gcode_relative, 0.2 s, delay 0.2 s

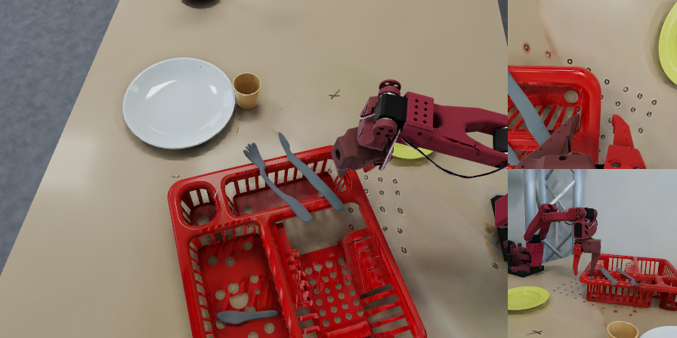R 256 -51 68, 5 -2 -100, -94 -34 -4, 32. Camera 380 212 568, 3 -45 -89, -100 -7 0

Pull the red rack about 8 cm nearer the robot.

G91 G1 X0.5 Y0.8 Z1.7 A0.0 B0.0 C0.0 S0.0
